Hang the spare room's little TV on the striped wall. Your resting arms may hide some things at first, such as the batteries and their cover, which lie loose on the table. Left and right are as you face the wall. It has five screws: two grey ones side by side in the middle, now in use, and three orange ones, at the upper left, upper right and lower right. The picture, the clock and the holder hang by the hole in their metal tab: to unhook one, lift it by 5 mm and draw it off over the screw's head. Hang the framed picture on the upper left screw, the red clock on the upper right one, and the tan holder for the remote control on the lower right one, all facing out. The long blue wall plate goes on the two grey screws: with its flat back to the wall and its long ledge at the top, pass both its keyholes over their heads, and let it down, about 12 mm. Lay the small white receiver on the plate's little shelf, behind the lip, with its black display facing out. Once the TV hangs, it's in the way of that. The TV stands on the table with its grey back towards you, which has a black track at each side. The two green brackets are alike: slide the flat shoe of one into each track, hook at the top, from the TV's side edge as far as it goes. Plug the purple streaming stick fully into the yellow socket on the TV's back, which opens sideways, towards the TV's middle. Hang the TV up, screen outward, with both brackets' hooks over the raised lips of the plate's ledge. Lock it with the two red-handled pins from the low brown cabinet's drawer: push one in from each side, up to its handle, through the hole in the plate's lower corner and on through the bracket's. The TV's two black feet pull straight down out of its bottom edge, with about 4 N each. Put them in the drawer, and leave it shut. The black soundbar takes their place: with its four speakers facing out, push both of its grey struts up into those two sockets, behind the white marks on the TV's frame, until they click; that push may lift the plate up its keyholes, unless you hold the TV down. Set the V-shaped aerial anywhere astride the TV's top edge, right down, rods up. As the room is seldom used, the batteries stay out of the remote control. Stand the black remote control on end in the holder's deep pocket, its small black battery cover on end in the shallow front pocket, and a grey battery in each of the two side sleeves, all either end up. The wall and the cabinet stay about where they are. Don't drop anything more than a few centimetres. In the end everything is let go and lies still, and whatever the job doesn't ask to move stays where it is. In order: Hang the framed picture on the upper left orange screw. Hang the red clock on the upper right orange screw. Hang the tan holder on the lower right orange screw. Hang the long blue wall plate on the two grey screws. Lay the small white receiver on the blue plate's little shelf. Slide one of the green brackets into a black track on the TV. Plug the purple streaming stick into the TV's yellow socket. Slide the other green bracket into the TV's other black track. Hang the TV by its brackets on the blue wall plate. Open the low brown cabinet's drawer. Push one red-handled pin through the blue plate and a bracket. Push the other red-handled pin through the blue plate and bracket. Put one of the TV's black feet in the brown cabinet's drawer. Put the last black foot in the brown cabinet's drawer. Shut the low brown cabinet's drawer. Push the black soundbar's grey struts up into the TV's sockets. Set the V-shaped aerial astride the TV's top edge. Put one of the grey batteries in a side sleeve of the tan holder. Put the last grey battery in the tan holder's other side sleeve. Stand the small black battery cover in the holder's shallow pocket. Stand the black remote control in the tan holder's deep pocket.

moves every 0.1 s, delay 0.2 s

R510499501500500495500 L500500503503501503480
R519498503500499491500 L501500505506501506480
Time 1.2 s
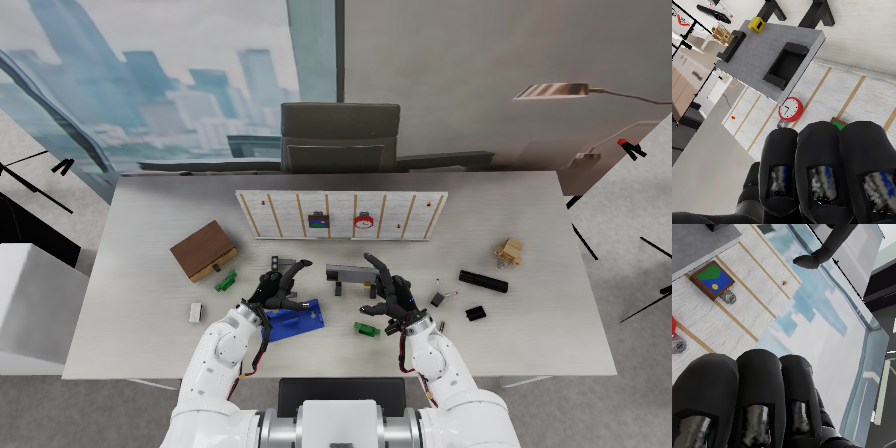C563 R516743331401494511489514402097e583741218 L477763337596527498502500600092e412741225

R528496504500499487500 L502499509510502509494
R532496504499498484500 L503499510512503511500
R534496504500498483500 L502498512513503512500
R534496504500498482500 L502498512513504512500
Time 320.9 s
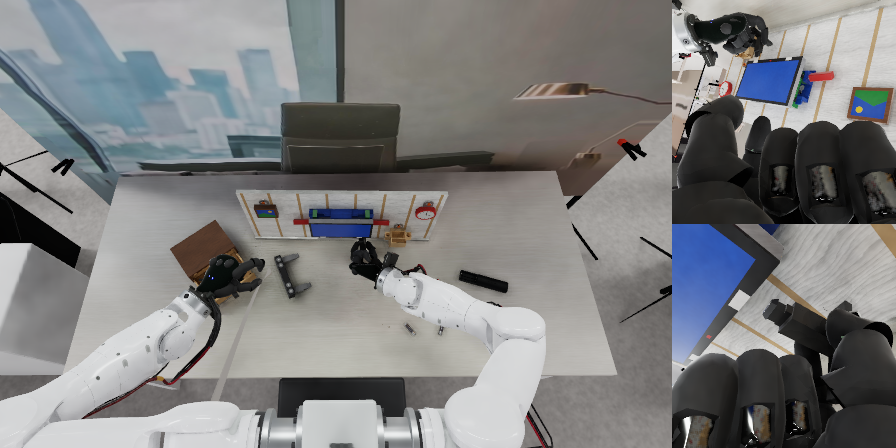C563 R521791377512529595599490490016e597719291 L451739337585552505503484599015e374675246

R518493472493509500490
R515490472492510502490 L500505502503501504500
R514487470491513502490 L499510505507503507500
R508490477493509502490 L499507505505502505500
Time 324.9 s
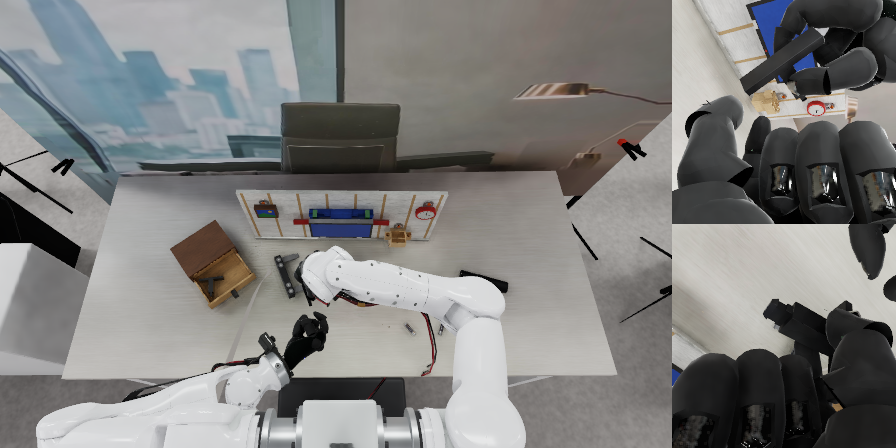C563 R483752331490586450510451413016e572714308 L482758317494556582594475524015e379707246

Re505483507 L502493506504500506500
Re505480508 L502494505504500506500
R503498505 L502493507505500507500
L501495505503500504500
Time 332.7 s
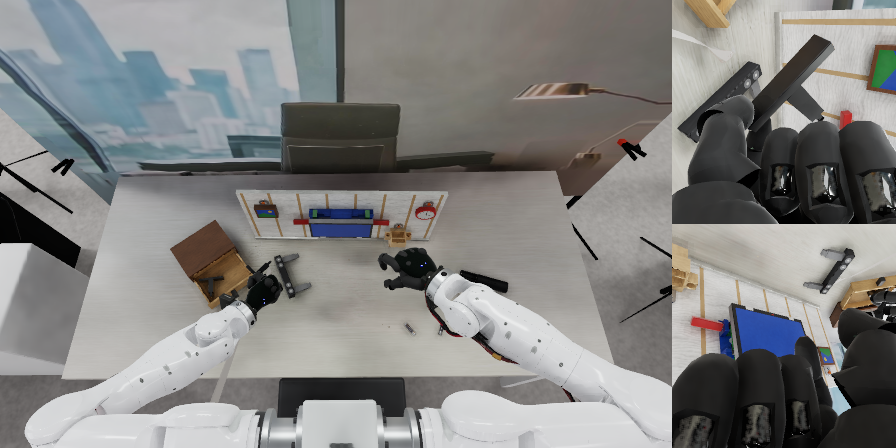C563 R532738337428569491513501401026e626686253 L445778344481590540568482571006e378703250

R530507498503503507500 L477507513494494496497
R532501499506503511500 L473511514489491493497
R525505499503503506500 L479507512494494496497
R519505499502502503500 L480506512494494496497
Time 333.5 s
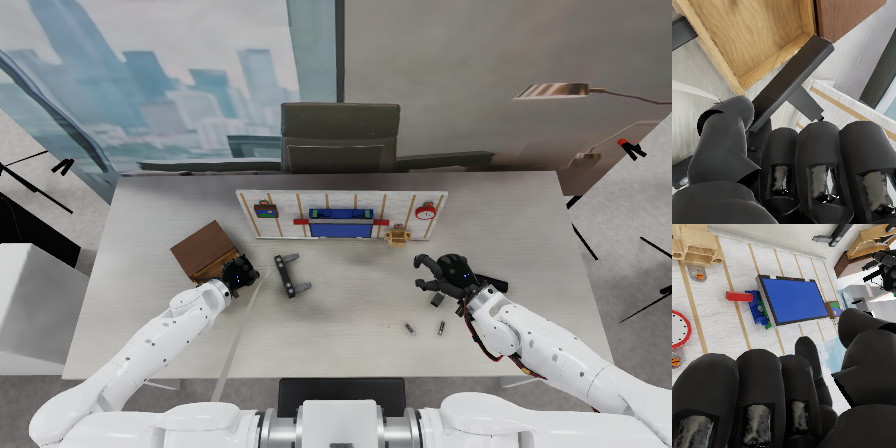C563 R551739336415552505503515401026e627676247 L427785353490598515549491587006e379705252

L480506511494494496497
L486508509496496497497
L489511507496496497497
L489511506496496497497
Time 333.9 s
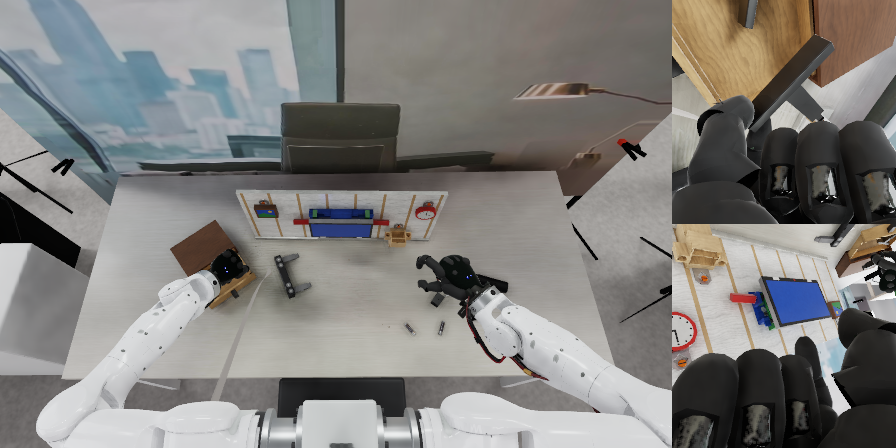C563 R551739336415552505503515401026e627675247 L420789357497600505541497591006e380708254

L494506504498498498497
L497506502
L500508500
L500509499
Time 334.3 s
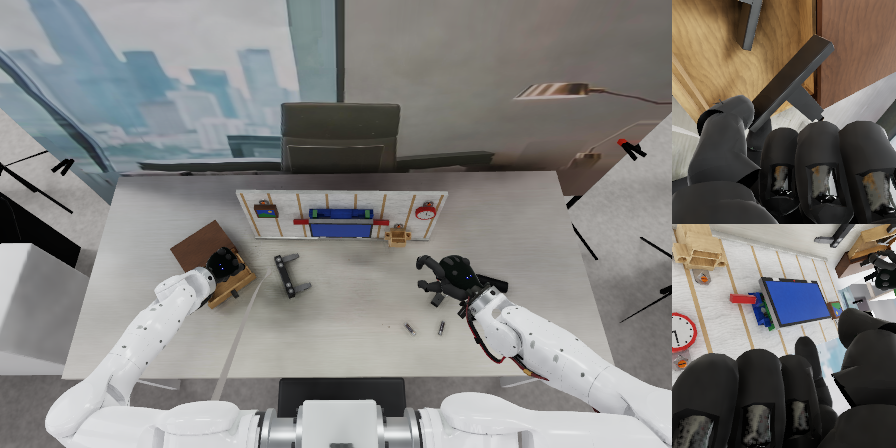C563 R551739336415552505503515401026e627675247 L417792358500600502538499593006e382711256

L500509499
L499508500
L500508500
L500507500
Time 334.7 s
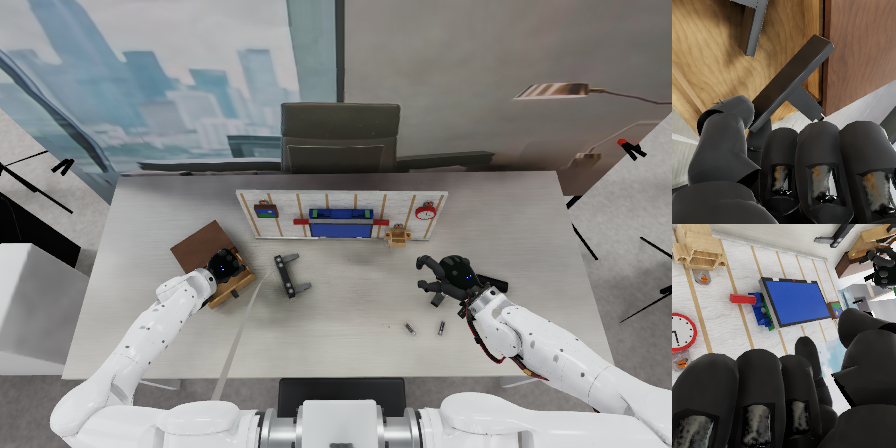C563 R551739336415552505503515401026e627675247 L417795359500600502538499592006e382712256

L500504499
hold
hold
hold
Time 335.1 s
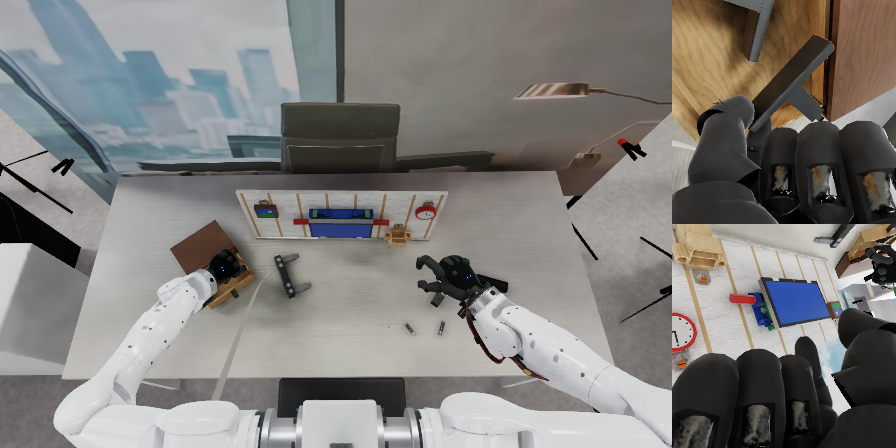C563 R551739336415552505504515401026e627675247 L417797359500600502538499592006e383713257

L501505499497500500498
L501508499496500501498
L502507500497500501498
L501506500
L501507500
L501508499
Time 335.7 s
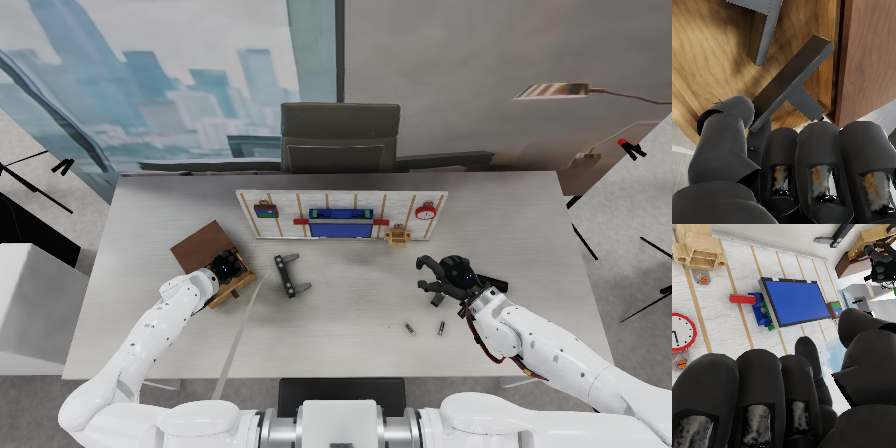C563 R551739336415552505504515401026e627675247 L417799359499600498538502593006e384715258

L501506499
L500503500
hold
hold
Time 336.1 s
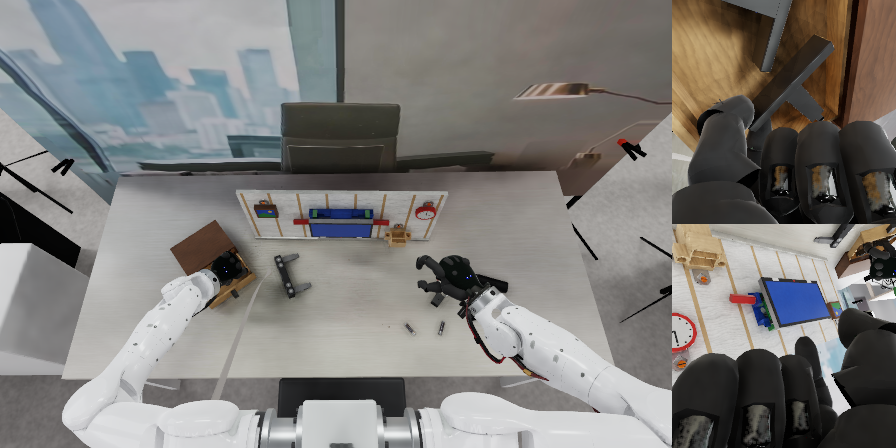C563 R551739336415552505504515401026e627675247 L417801358499600497538503593006e385716258

hold
L501503499
L501505499
L500506499
L500507499
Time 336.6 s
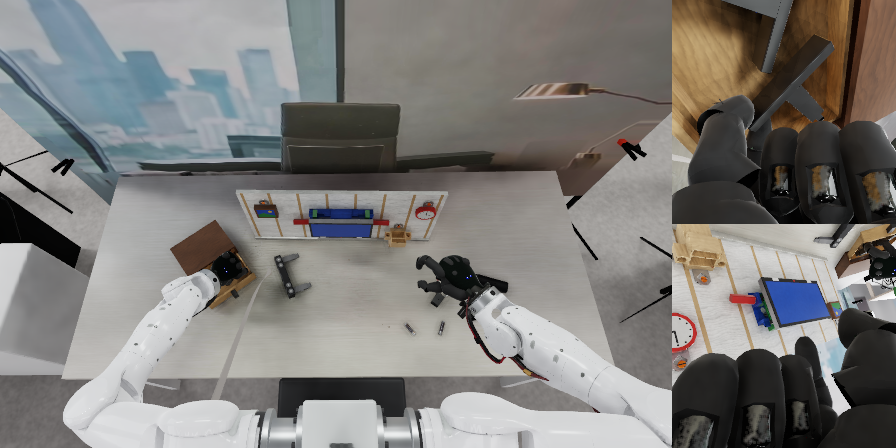C563 R551739336415552505504515401026e627675247 L418802358499600498538503592006e385716259

L500507500
L500506500
L500503500
L500500500
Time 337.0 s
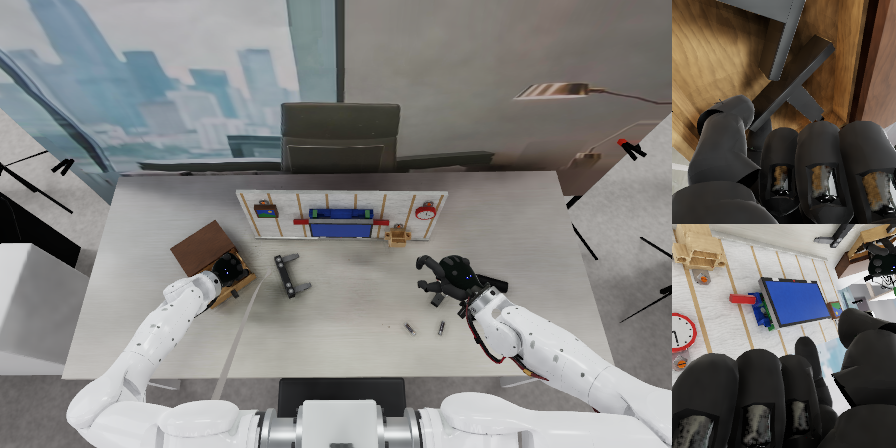C563 R551739336415552505504515401026e627675247 L417804359499600498538502592006e386717259

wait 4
L500500500500500500514
L500500500500500500514
L500500500500500500507
hold
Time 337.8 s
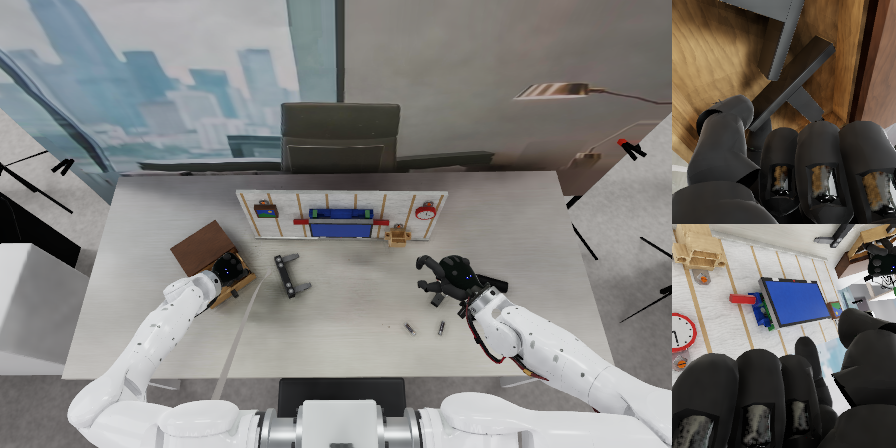C563 R551739336415552505504515401026e627675247 L417804359499600498538503593013e386718259

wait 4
L500494500
L500487500
L499478501
L498474502
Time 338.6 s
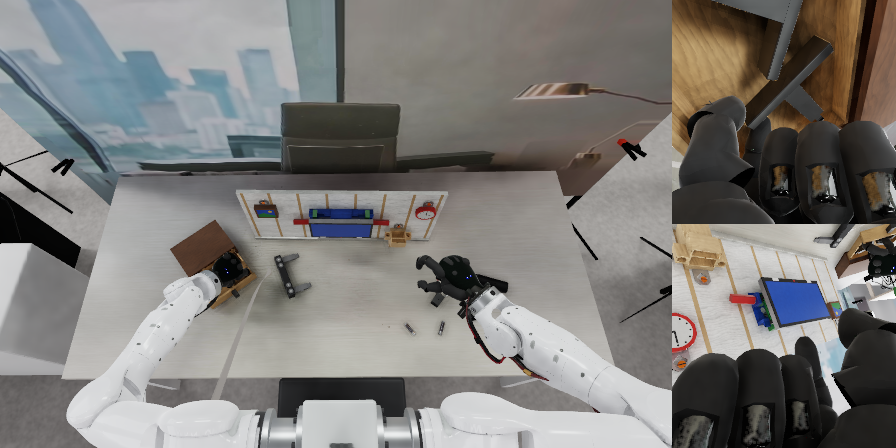C563 R551739336415552505504515401026e627675247 L418802358499600497538503592014e385716259

L498483502
L498493502
hold
hold
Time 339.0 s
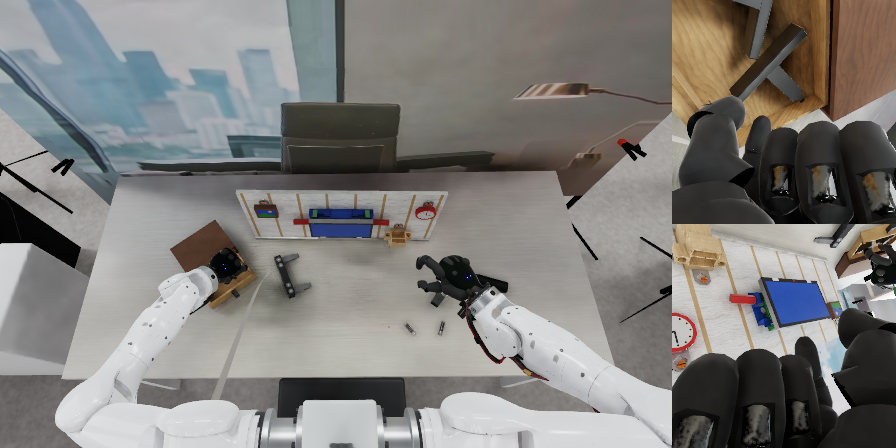C563 R551739336415552505504515401026e627675247 L418796359499600497538503592014e383713258

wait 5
L501492495501503501514
L503484491502507502514
L504484485503511503507
L505487481504514503500
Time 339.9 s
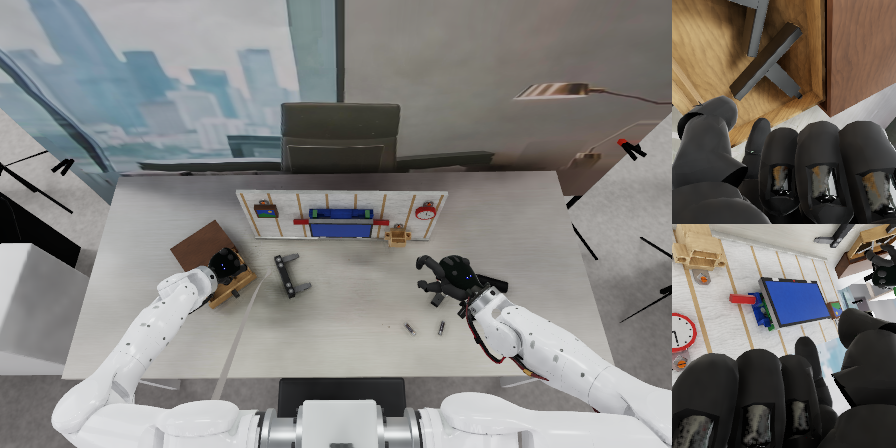C563 R551739336415552505504515401026e627675247 L418793357498600499542502591026e382710256

L505494479503514503500
L504500479502513504500
L504504481502512503500
L505505482502511503500
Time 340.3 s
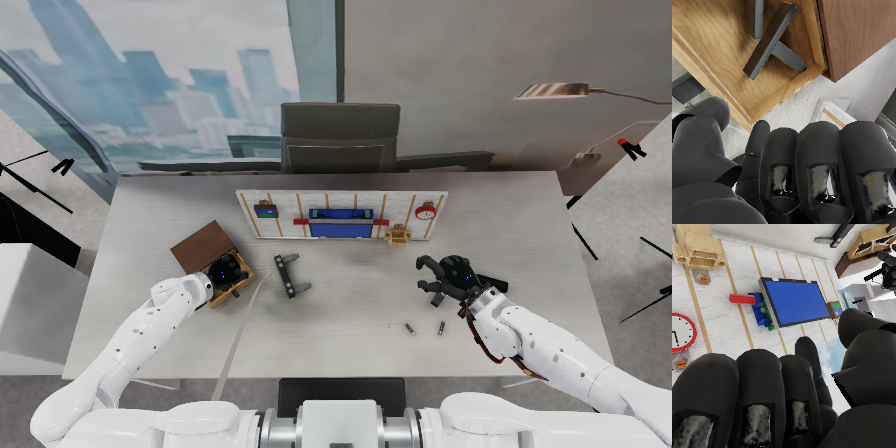C563 R551739336415552505504515401026e627675247 L420789350493600506559500581027e379704253

L504509482502511503500
L505511483502511502500
L503512485502508502500
L501508491501504501500
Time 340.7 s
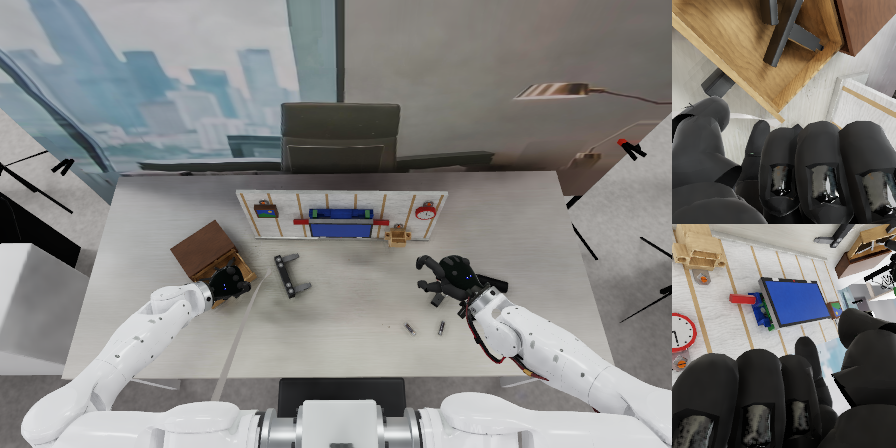C563 R551739336415552505504515401026e627675247 L422791344491599511572499569027e377701252

L501508493500503501500
L501508495500503501500
L502509494500503500500
L503509495500503500500
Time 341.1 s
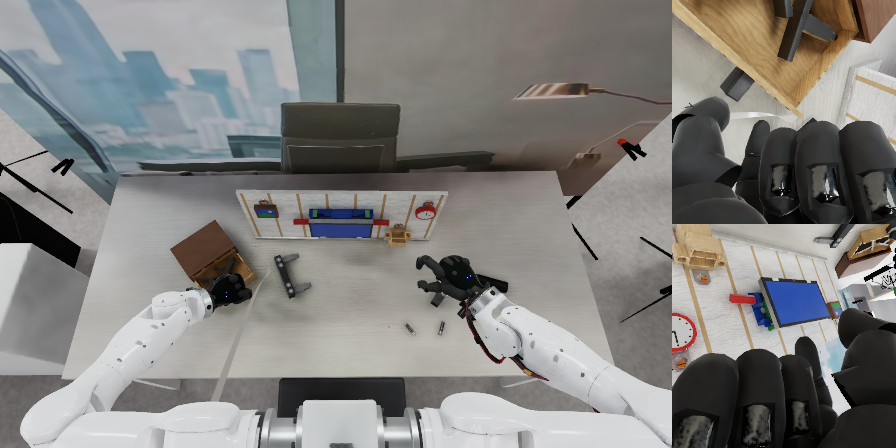C563 R551739336415552505504515401026e627675247 L422793342489599513576500565027e377701252

L502509495500502500500
L502509495501502500500
L502507496
L502505497
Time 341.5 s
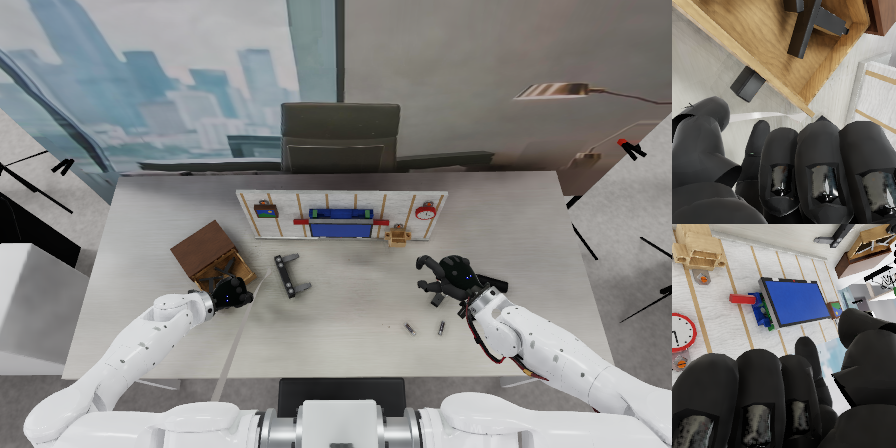C563 R551739336415552505504515401026e627675247 L423796340489598514578499563027e378702252

L501502499
L501502499
L501502499
L501502499
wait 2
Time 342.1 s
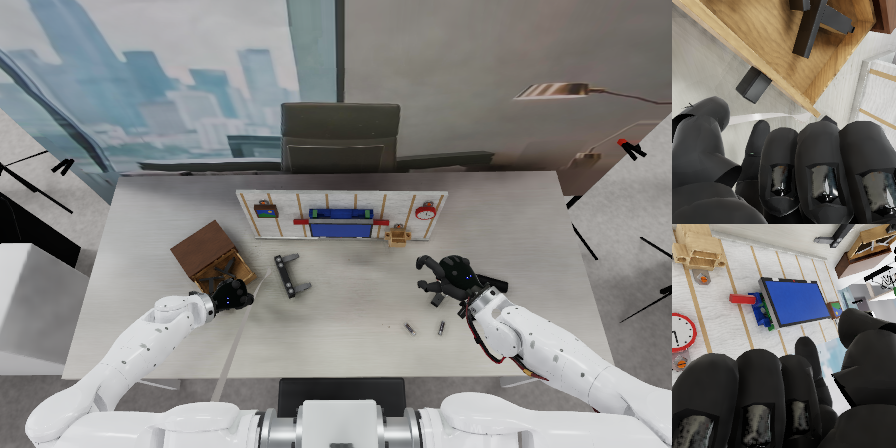C563 R551739336415552505504515401026e627675247 L423797340489598515578499562027e378703252

hold
L498504502
L497508505
L496508506499500500500
L498504504
L497503505
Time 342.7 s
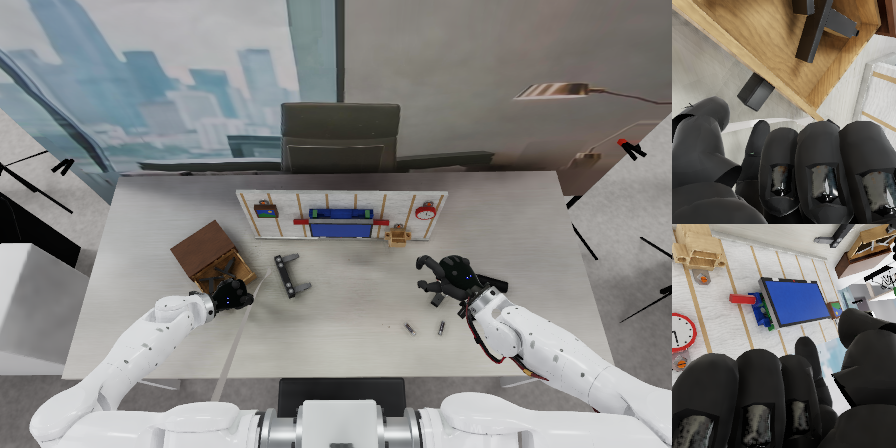C563 R551739336415552505504515401026e627675247 L422800341489598514578500562027e379705252

L497504504
L497505505
L497505505
L498503504
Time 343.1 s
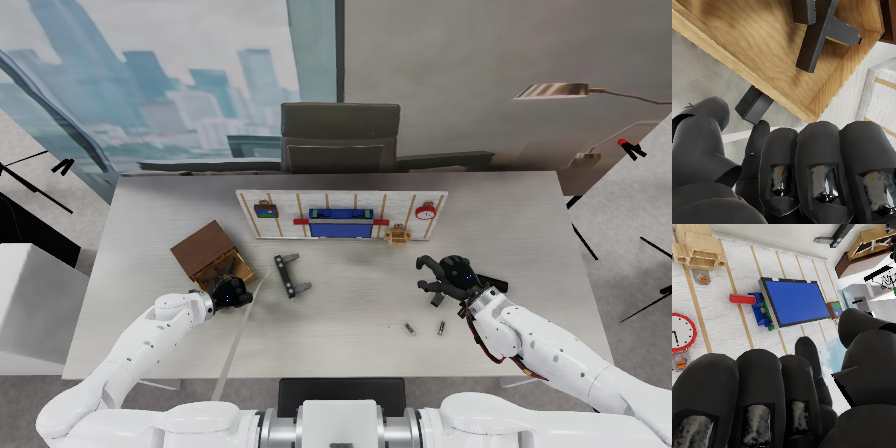C563 R551739336415552505504515401026e627675247 L421801342489598514578500562027e380707253

L499501502
hold
hold
hold
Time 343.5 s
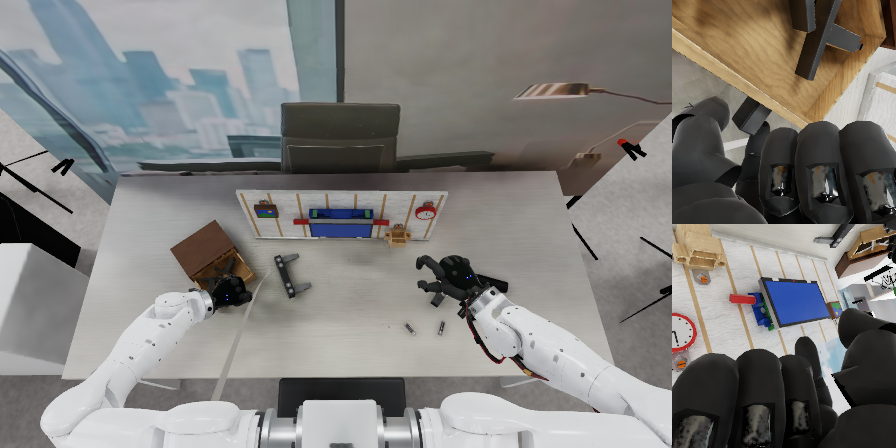C563 R551739336415552505504515401026e627675247 L420802343489598514578500562027e380708254

L500500500500501500471
L500500500500500500471
L500500500500500500489
L500500500500500500489
L500500500500500500488
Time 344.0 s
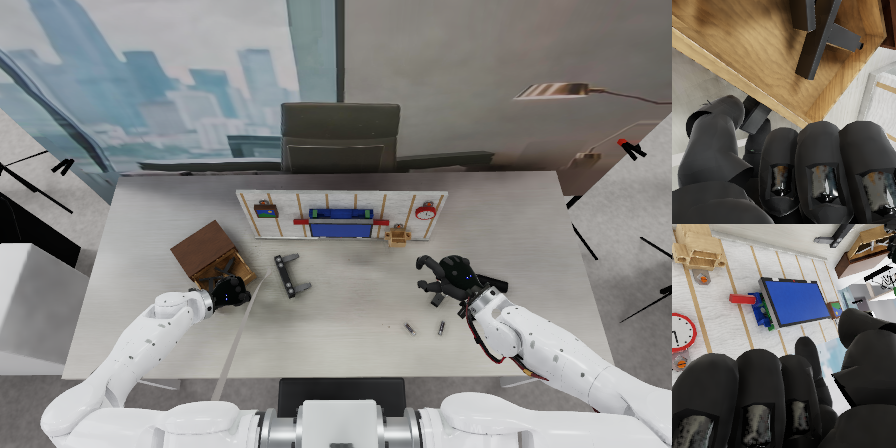C563 R551739336415552505504515401026e627675247 L420802344489598514578500562015e380709254

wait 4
L497500504
L494500508
L490500513
L487500516
L484500520
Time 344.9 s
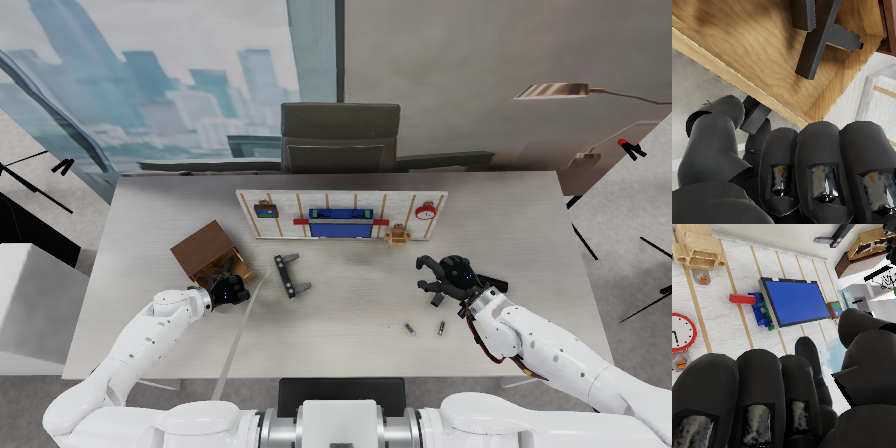C563 R551739336415552505504515401026e627675247 L419802345489598514579500562015e381709255

L482500523
L482500523
L485500520
L488500515
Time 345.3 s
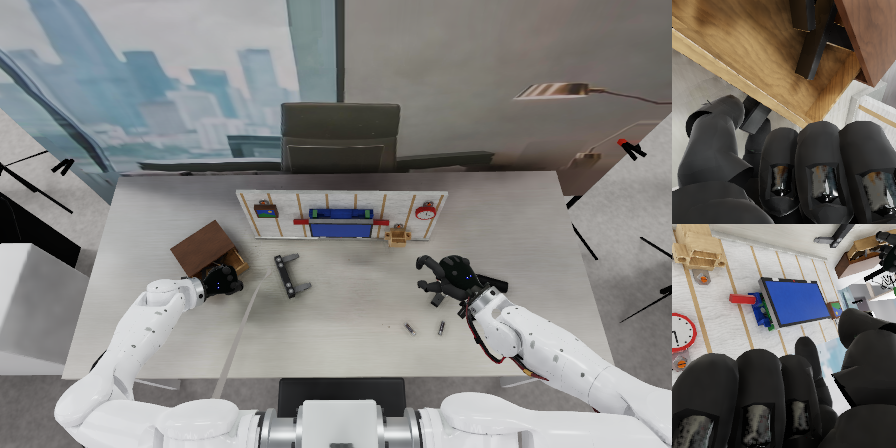C563 R551739336415552505504515401026e627675247 L413802353490598514579500562015e383713260

L491500512
L492500510
L493500509
L494500508
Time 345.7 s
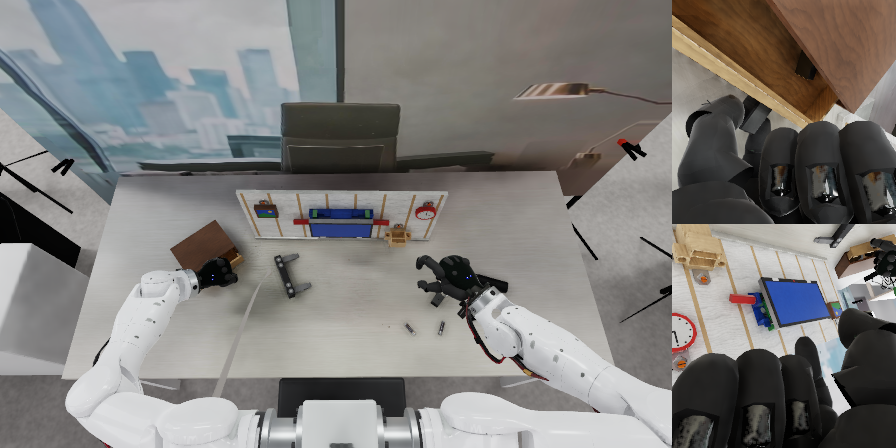C563 R551739336415552505504515401026e627675247 L408802359489598514579500562015e386715265

L496500505
L496500505
L496500506
L495500506
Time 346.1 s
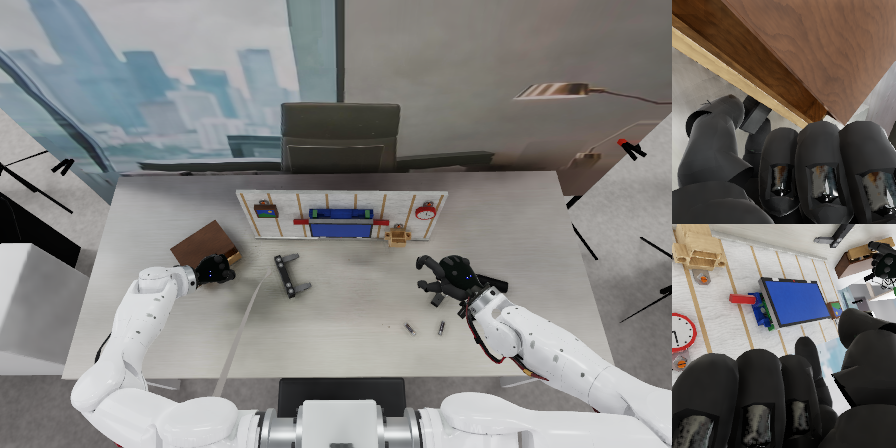C563 R551739336415552505504515401026e627675247 L406802361489598514578500562015e387715267

L496500505
L498500503
hold
hold
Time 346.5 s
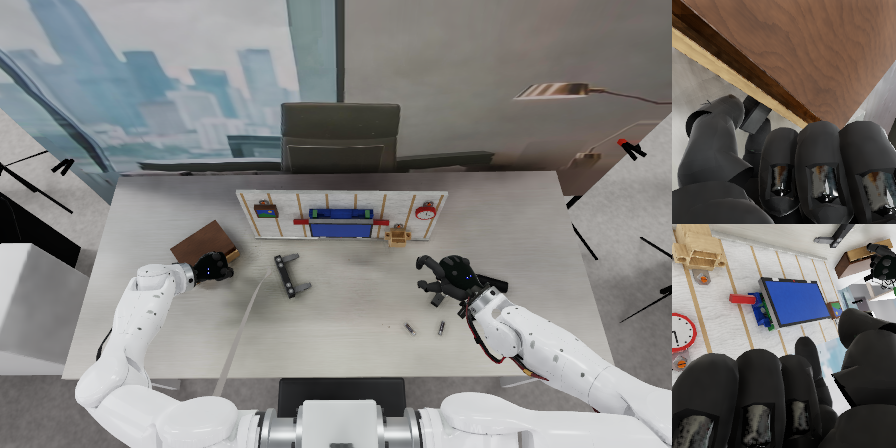C563 R551739336415552505504515401026e627675247 L405802363489598514578500562015e388716269

hold
L498500502
L496500505
L495500506
L495500506
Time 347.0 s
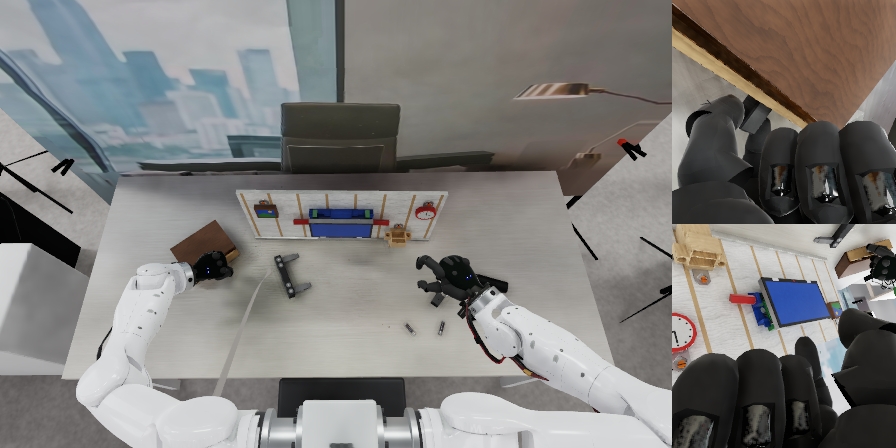C563 R551739336415552505504515401026e627675247 L404802364489598514579500562015e389716270

L497500503
L500500500
L500500500
hold
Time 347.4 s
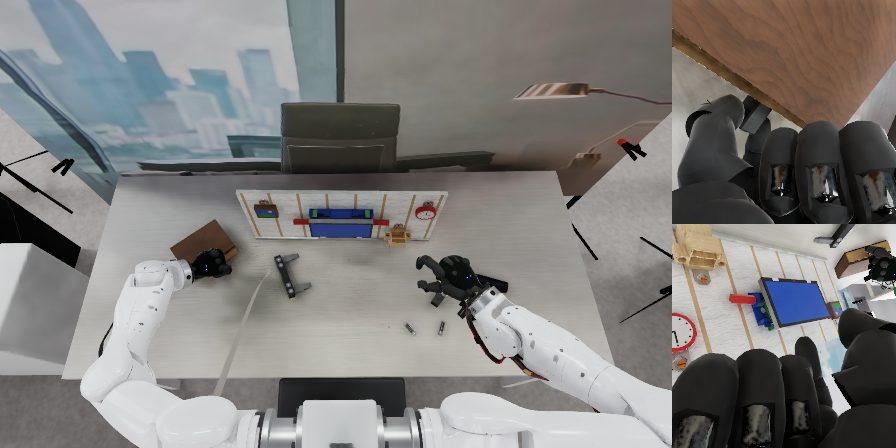C563 R551739336415552505504515401026e627675247 L403802365489598514578500562015e389716271

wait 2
L500500500500500500518
L500500500500500500518
L500500500500500500512
hold
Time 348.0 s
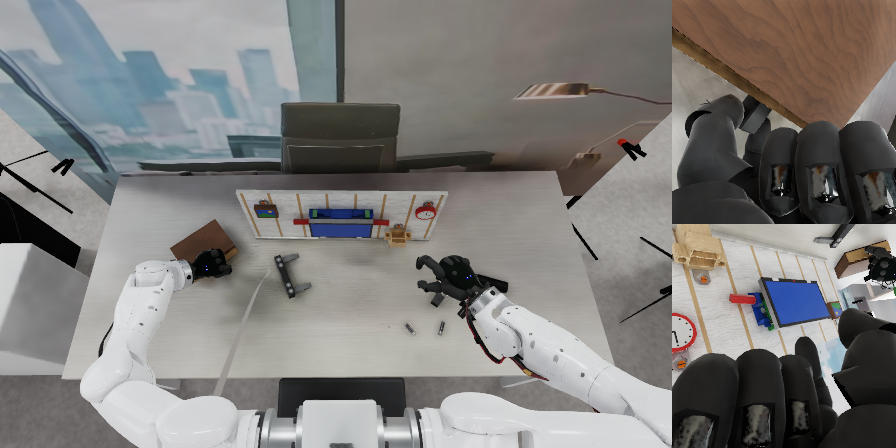C563 R551739336415552505504515401026e627675247 L403802365489598514578500562020e389716271

hold
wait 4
L503495496
L505490492
L507485488
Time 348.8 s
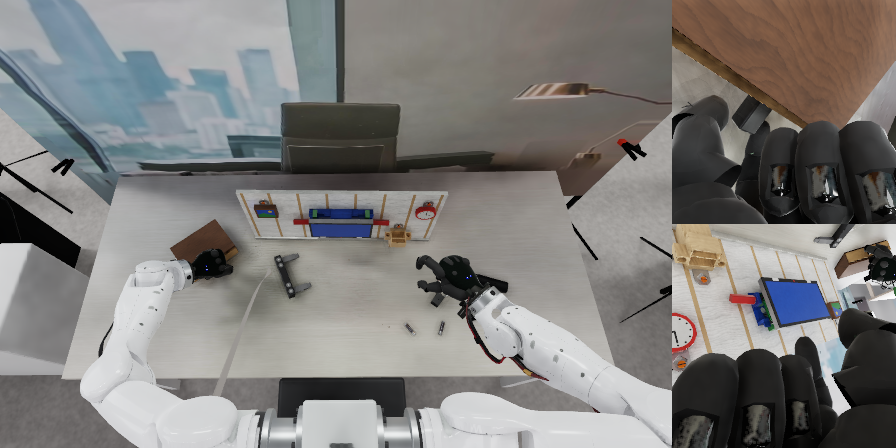C563 R551739336415552505504515401026e627675247 L404802365490598514578500562028e388715270

L509483485
L506489490
L501497496
hold
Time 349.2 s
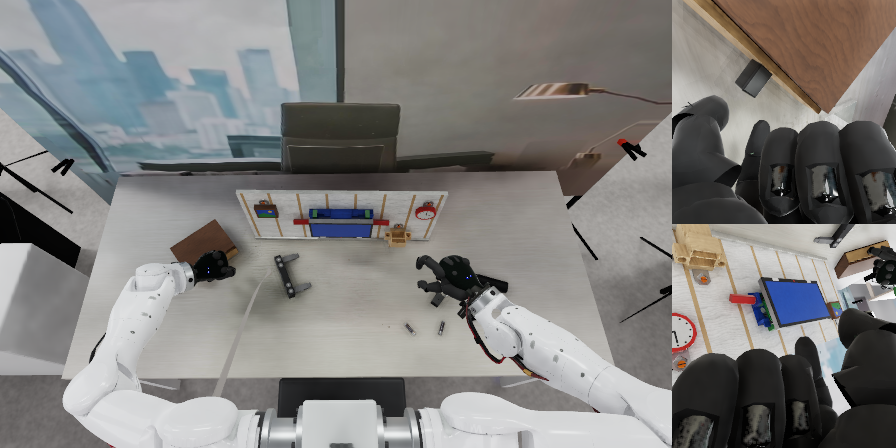C563 R551739336415552505504515401026e627675247 L407796361490598514578499562028e385713265

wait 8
R490507502499499499505 L506492496498498495500
R480515504499498498505 L512484493496495491500
R473518506500496498500 L513481492496494490500
R471519507500496497500 L514481491496494489500
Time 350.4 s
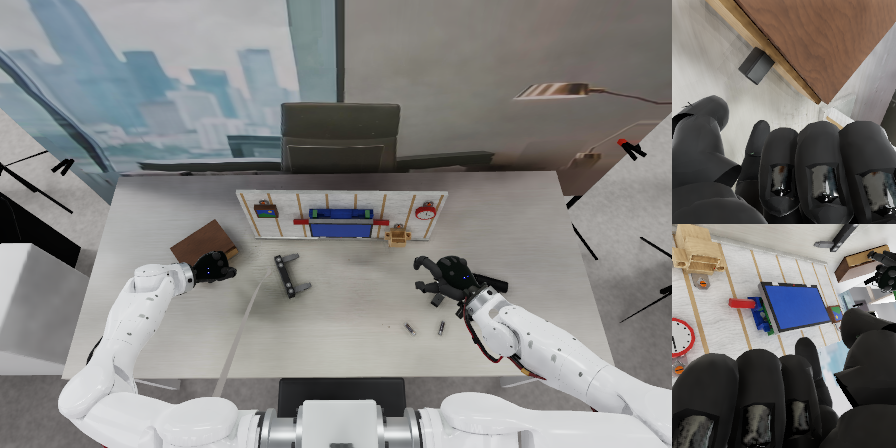C563 R548743336416554503505513401029e627680248 L410793359496599511576496565028e383711263

R472516507500497498500 L512483492497495491500
R471516506499497499500 L511484492497495491500
R471519507499497498500 L513484491496495490500
R469520507499497497500 L513484491496495491500
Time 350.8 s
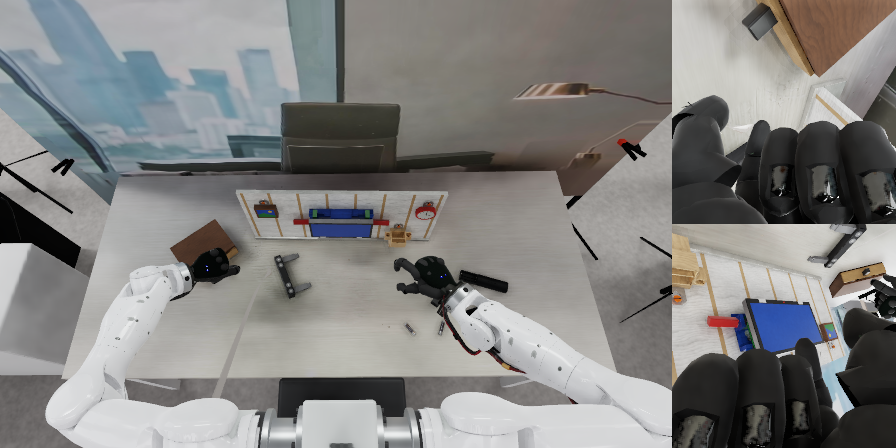C563 R537750339418558498511512401030e626691253 L415785357511599506569488572028e381708259

R480511504 L508491495498497495500
R480511504500498500500 L507490494498497495500
R476518506500497497500 L511485493496495491500
R469522505499496497500 L513483492496495490500
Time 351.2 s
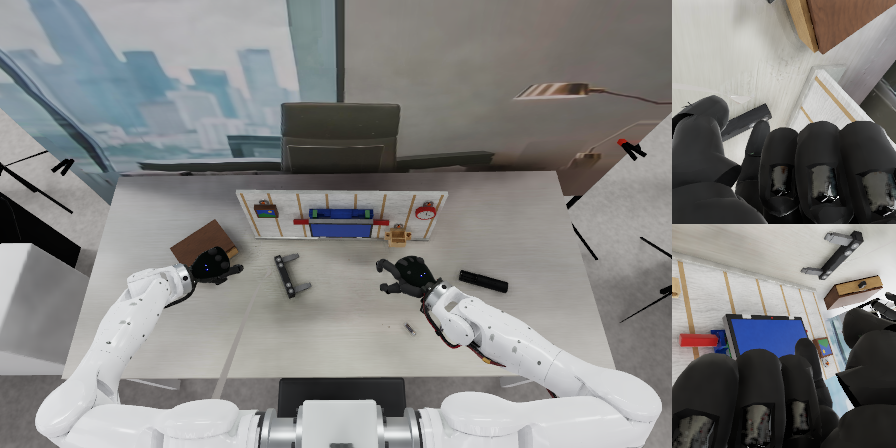C563 R529756340420560495514511402030e623701258 L419780354520598503563485576028e380705256

R479511504 L508491495498497495500
R480512504499498499500e488522507 L507491495498497495500
R476518506499497497500e484527510 L511485493497495491500
R469521506499497498500 L513483492496494491500
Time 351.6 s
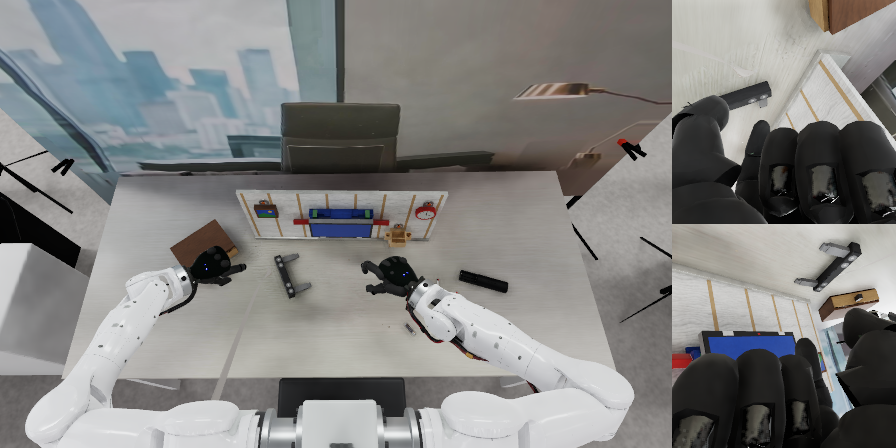C563 R520763342423563491519510402030e619710263 L423775352531595500556482581028e378702254

R480512504 L507491494497497495500
R479512503499498499500 L508491494498497495500
R475518506499497497500 L511486494497495491500
R469520506499497497500 L513483492496495491500
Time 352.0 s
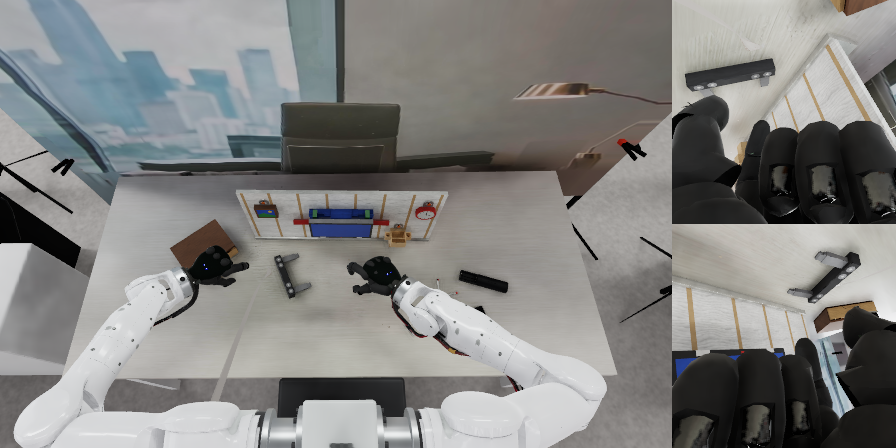C563 R510770344426566488523508403030e612720268 L428768349543590498547479586028e376698251

R480511504 L507491495498497495500
R479512503499498499500 L508491494498497495500
R475519505499497497500 L511486493497495491500
R469521505499496497500 L513484491496495491500
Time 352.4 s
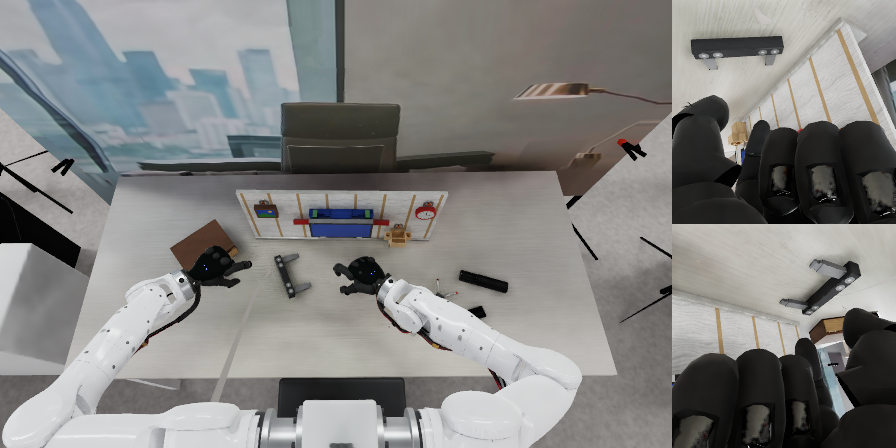C563 R501777346429569485526506404030e605726273 L432763347553585498539478589028e375693250

R479511504499497498500 L508491494497497495500
R479511504499497498500 L508491494498497495500
R475517506500497497500 L511486493497494491500
R469521504499496497500 L514485490496494490500
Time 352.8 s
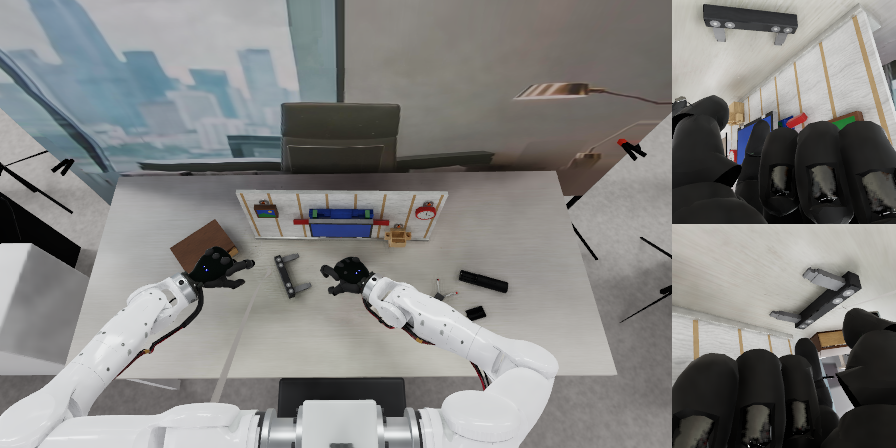C563 R493783347432571481530504405030e598730277 L436757345561579498532478592028e375688249

R479512502 L508493493497498495500
R479512503500498498500e479510506 L509491493497497495500
R476518505500497497500 L512485493496494491500
R472518504498497498500 L514485490496495491500
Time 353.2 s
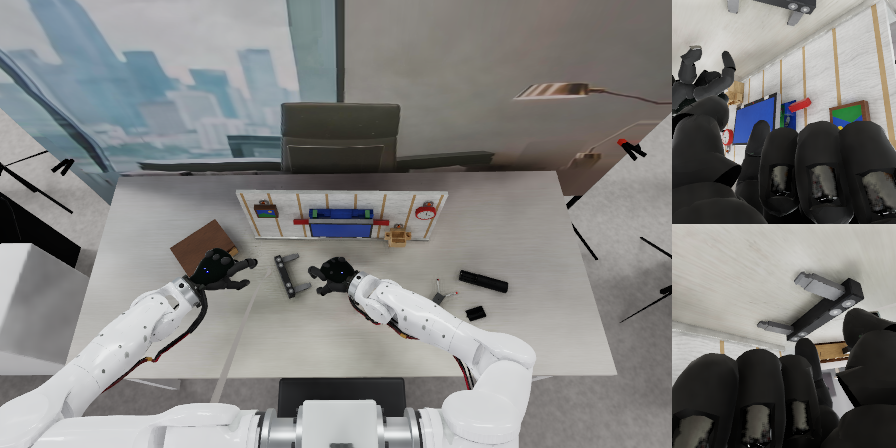C563 R483790349437574478535502406030e588734282 L441751343571571500522479595028e374682248

R482510503 L507494493497498495500
R486507502 L507493494498498495500
R488509502500498499500 L509489495497496493500
R487508501 L510490493497496494500
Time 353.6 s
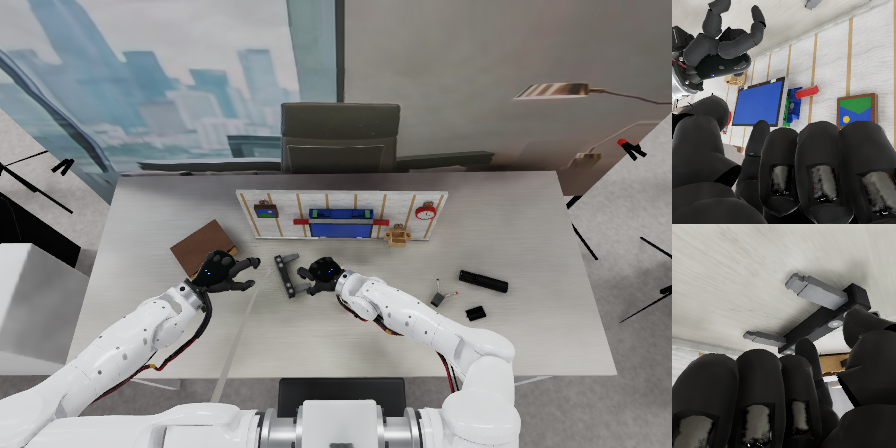C563 R476795350438575476537500407030e581737285 L445746341577564501515481597028e374678248

R489505503500499499500 L507492494498497495500
R492504501 L504496496498498496500
R496502500 L503497497498498497500
L504496497499498497500
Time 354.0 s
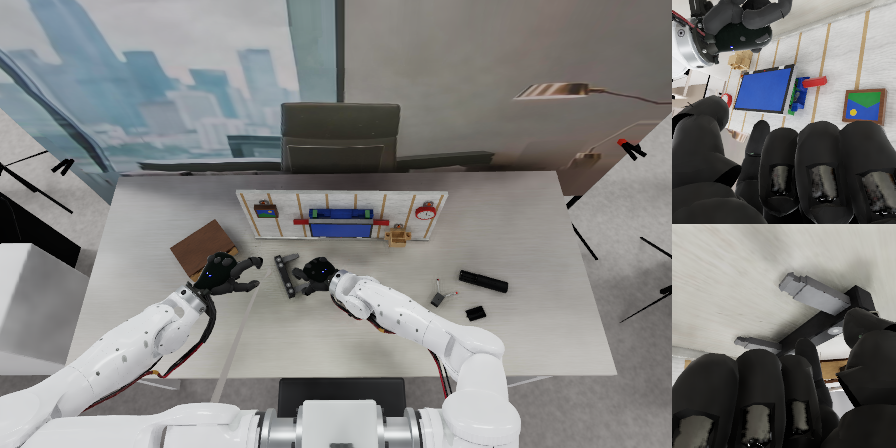C563 R472798351440576475538499408030e576737286 L448742339582557502509483598028e374675248

L504496497499498497500
L503496497498498497500
L504496497498498497500
L503497498
